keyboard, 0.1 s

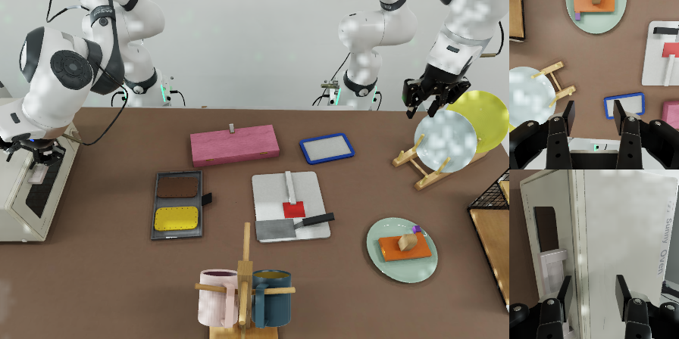R -522 660 502, -62 78 -1, -78 -62 1, 44. L 403 575 596, 0 100 0, -100 0 -10, 50. Camera 894, 2 81 59, 100 -3 0

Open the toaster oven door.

R> x1
